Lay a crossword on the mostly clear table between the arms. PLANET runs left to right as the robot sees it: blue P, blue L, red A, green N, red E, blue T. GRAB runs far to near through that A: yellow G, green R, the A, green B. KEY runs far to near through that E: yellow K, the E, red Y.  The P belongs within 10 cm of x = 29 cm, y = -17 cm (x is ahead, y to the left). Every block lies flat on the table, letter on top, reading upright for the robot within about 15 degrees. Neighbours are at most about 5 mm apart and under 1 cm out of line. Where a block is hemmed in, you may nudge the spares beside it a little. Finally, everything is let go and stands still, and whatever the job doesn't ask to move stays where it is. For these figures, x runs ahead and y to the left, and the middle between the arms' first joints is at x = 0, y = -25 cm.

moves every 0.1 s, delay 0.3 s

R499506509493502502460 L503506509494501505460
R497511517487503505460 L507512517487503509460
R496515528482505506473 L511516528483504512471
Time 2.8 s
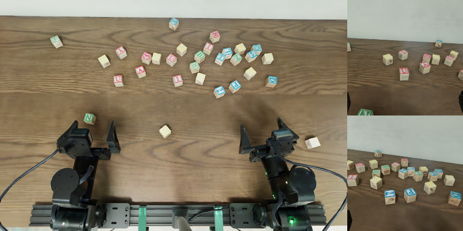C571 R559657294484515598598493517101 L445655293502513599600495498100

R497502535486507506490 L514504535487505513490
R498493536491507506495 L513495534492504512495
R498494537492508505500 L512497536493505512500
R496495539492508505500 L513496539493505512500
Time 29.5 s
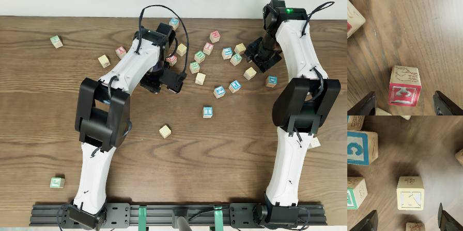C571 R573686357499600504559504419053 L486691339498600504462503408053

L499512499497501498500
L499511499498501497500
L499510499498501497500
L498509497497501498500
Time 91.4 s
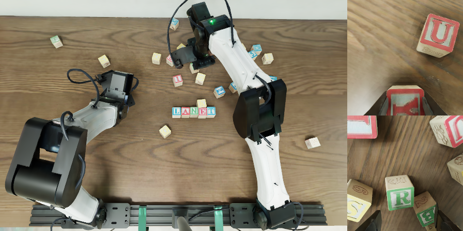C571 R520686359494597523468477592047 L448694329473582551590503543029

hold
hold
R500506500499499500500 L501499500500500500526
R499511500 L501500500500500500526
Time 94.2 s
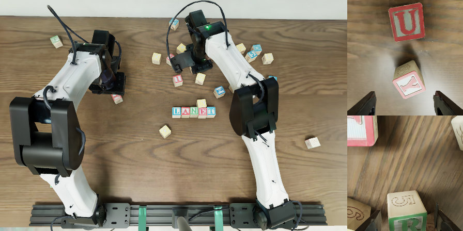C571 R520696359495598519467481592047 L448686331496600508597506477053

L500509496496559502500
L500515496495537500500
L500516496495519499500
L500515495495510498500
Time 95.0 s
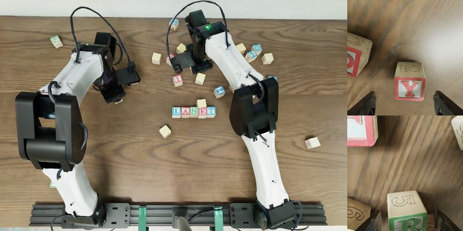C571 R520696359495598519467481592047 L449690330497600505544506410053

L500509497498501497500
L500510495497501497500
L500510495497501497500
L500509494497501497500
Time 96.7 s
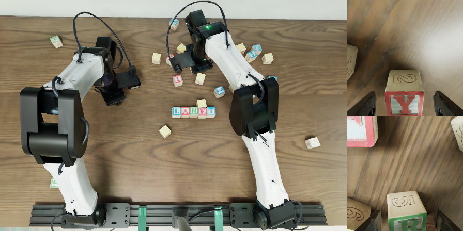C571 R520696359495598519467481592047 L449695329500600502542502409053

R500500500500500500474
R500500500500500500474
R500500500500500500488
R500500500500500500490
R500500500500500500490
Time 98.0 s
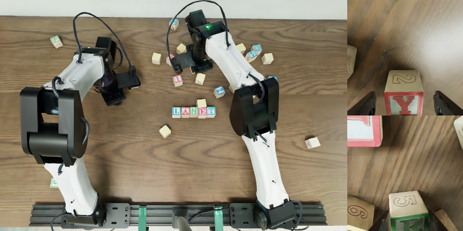C571 R520693358495598517467482593032 L449695329500600502542502409053

R500477501497572521490
R501479501496576522490
R501479500496578522490
R500480500496579523490
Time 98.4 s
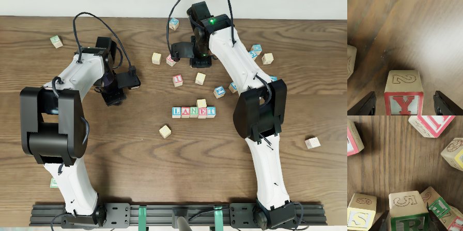C571 R519686359493597522515479597032 L449695329500600502542502409053

R500480500496580523490
R498475488496563513490
R495470476495546504490
R490469468497530499490
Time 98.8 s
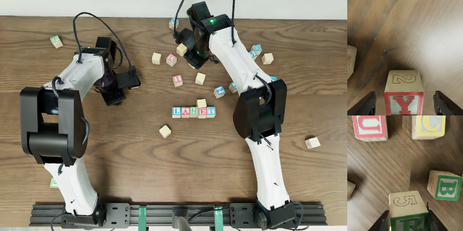C571 R518686360491597521580494559032 L449695329500600502542502409053

R483467470503521497490
R486471463502516495490
R495476472502512495490
R498482471501512494490
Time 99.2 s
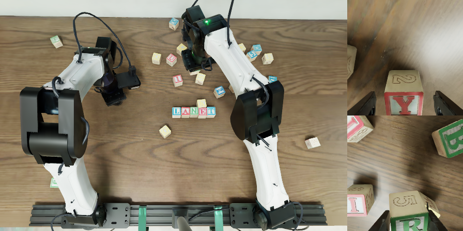C571 R515684351497599512597500525032 L449695329500600502542502409053

R500487467501512493490
R498487464500511492490
R495484468502509493490
R497487477503509494490
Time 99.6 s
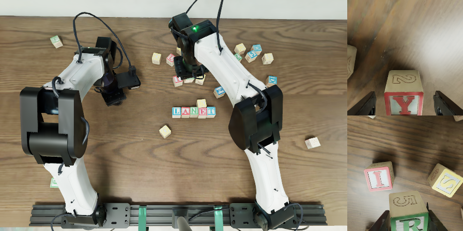C571 R512683341503600508599496515032 L449695329500600502542502409053

R501490482503508494490
R504492485503508494490
R504492487503506495490
R504491489503505495490
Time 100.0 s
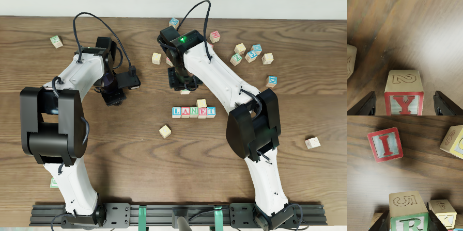C571 R508684332508600504599492508032 L449695329499600502542502409053

R503490490503504496490
R503490491503504496490
R503492490503503495490
R504493491503503495490
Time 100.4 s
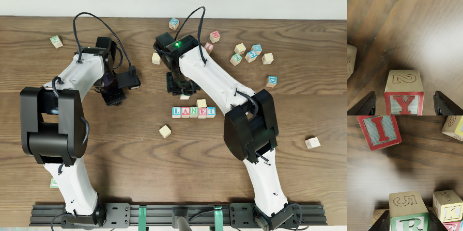C571 R508686329511599502599489503032 L449695329499600502542502409053

R504492493503502496490
R505491495503501496490
R506491496503501497490
R505491497504500497490
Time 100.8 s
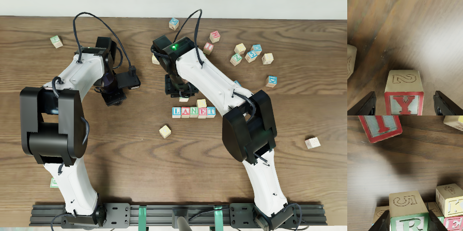C571 R507686327513599501599487500031 L449695329499600502542502409053

R505491497504500497490
R505490497504500497490
R503488499504500498490
R501488501504500499490
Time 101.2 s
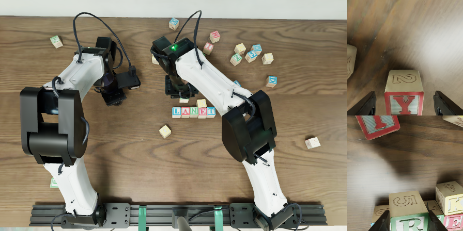C571 R508687326515599500599485500031 L449695329499600502542502409053

R501493501
hold
R501502499
R500502500
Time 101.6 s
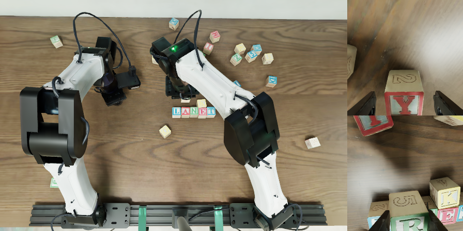C571 R509683326516599504599484499031 L449695329499600502542502409053

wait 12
R499512500498500500490
R499520501497501500490
R499524501496501500490
R501528497495501499490
R501527496495501499490
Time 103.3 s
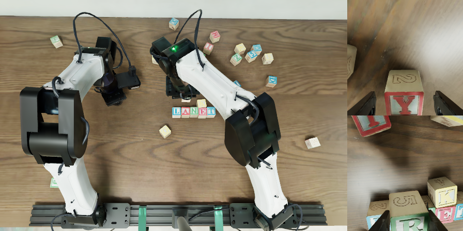C571 R509684327516599505599484499031 L449695329499600502542502409053

R502524494495501498490
R503524493495500498490
R503523493495500498490
R503520490495500498490
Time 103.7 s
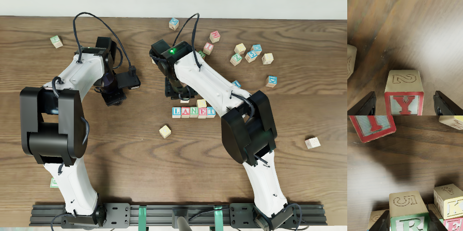C571 R508688327517599504599483499031 L449695329499600502542502409053

R502518489495500499490
R501517488496500499490
R500514488496500499490
R499510490497500500490
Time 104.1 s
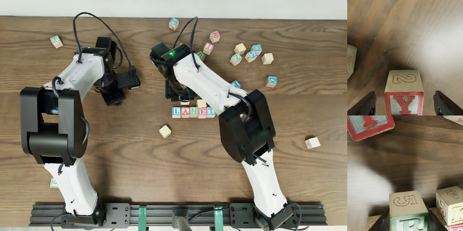C571 R509692326518598502598482499031 L449695329499600502542502409053

R499507493
R500506494
R500504495
R499503495
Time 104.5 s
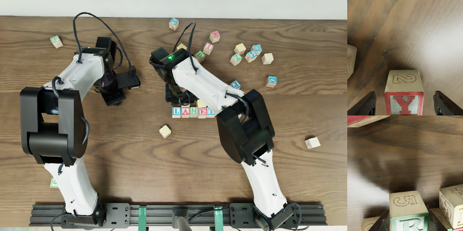C571 R509694324519598501598481500031 L449695329499600502542502409053

R499502497
R499501498
hold
hold
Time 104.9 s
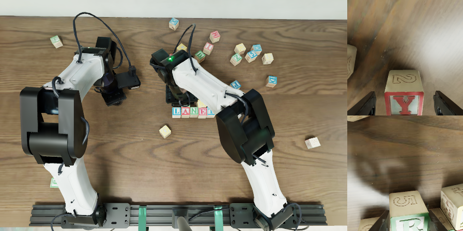C571 R509695323519598499598481500031 L449695329499600502542502409053

hold
hold
R500499500500500500519
R500499500500500500519
R500499500500500500512
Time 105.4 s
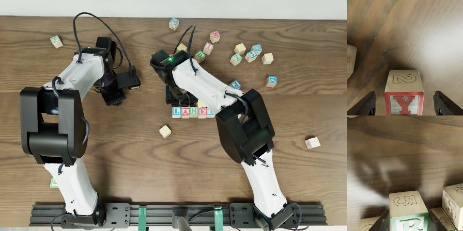C571 R509695323518598499598482500031 L449695329499600502542502409053

hold
hold
hold
R500487500502500501500
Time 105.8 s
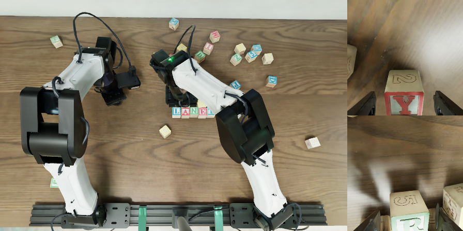C571 R509695323518598499598482500049 L449695329499600502542502409053

R500476500503500502500
R499463501505500504500
R499455502507500505500
R501460511510507506510
R504469518511513506510
R510481530511518506500
R514487541512520506500
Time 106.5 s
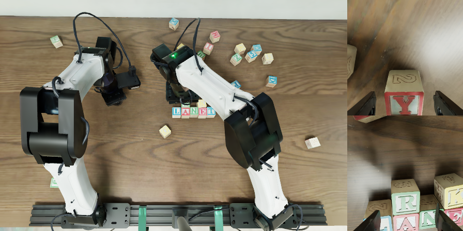C571 R508684324513599505599487498054 L449695329499600502542502409053

R515487542511518506500
R516490545511518506500
R516497546510518506500
R514501540508515504500
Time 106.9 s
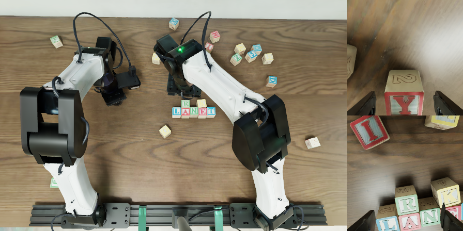C571 R510680331508599513598494481058 L449695329499600502542502409053

R517507540506516504500
R517508544507517505500
R515506540507515505500
R518506541506516506500
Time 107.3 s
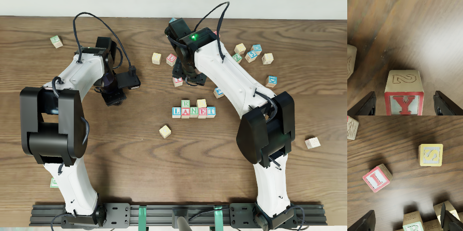C571 R513677342504598521594503466058 L449695329499600502542502409053

R517505544507517507500
R515506539506515507500
R516511537505515507500
R515512535505514507500
